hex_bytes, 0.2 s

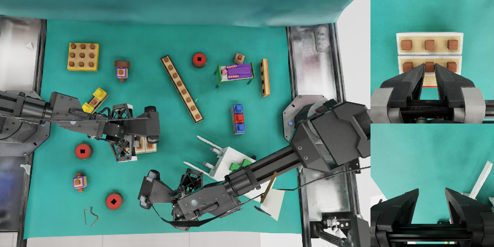R 45 752 -72, 5 100 2, 26 -3 96, 39. L -108 745 99, 28 96 3, 11 -1 -99, 13. Camera 826, 5 98 18, 100 -5 0

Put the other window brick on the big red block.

8008008008008008006787DF7FA8297F67E07F8FFF
